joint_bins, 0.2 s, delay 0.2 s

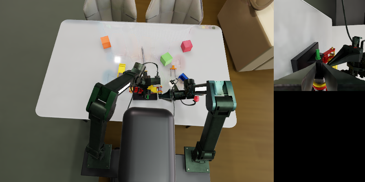R joints 2 131 61 -20 -72 2, 326 -80 75, -3 96 -28, 6 28 96, 14. L joints -24 125 81 -27 31 59, 374 -22 86, 1 -60 -80, 100 2 0, 45. Camera 46 49 949, 34 2 -94, 3 -100 -1

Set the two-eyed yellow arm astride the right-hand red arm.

128 128 127 125 126 128 76 128 128 128 128 128 128 0
